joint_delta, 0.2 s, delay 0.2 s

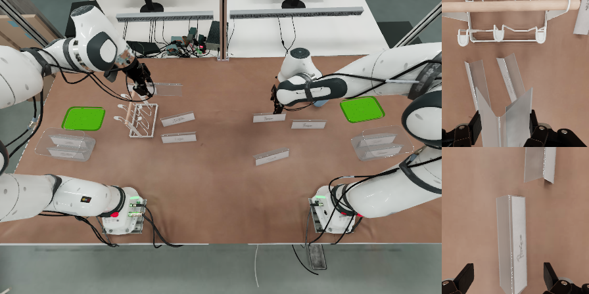R joints 17 14 10 -126 -5 140 119, 493 -268 115, 1 -2 -100, -100 -5 -1, 88. L joints -12 -7 -4 -128 -13 123 -98, 487 357 274, 0 -17 -98, 100 -2 0, 61. Camera -53 22 936, 35 1 -94, -1 -100 -1

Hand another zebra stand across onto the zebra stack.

R493517501506516509474501 L535457550466489473608460
